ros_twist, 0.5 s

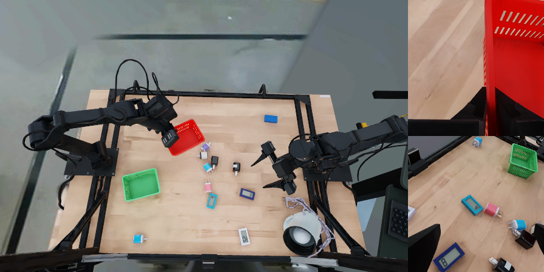R -86 -166 217, -28 76 -59, 84 49 23, 80. L 104 152 156, 10 -57 -82, -85 -48 23, 3. Camera -294 53 1046, 39 -2 -92, 2 -100 3

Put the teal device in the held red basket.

right_twist: {linear: {x: -0.039, y: 0.120, z: -0.071}, angular: {x: -0.52, y: -0.42, z: 0.41}}
right_gripper: {position: 0.080}
left_twist: {linear: {x: 0.000, y: 0.000, z: 0.000}, angular: {x: 0.00, y: 0.00, z: 0.00}}
left_gripper: {position: 0.000}
